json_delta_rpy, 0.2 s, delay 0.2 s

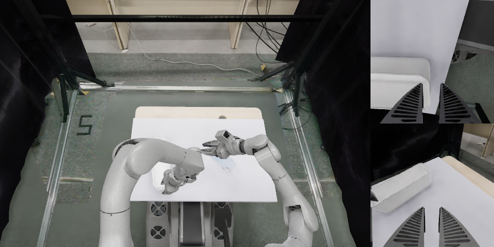R 536 -48 159, 26 66 -71, 87 -48 -13, 31. L 351 147 81, -1 34 -94, -98 -17 -5, 37. Camera 47 54 1314, 48 -1 -88, 1 -100 1

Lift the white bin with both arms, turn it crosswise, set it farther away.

{"right": {"position": {"x": -0.1, "y": 0.2, "z": 0.6}, "grip": 0.25}, "left": {"position": {"x": -0.3, "y": 0.4, "z": 0.0}, "rotation": {"roll": 0.0, "pitch": 0.0, "yaw": 0.2}, "grip": 0.00}}
